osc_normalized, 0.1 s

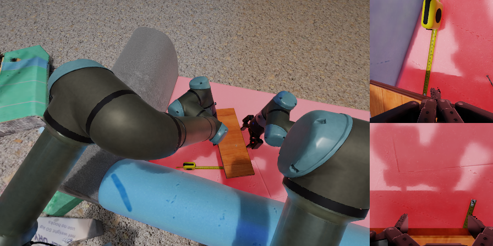R 656 -174 124, -9 21 -97, -92 -38 1, 87. L 597 -40 140, -33 -37 -87, 83 33 -45, 0. Camera 196 6 1024, 46 11 -88, 24 -97 0

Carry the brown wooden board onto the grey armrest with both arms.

[-0.003, 0.014, 0.011, 0.000, 0.004, -0.012, -0.99, 0.001, 0.017, 0.010, -0.007, -0.005, -0.006, 1.00]
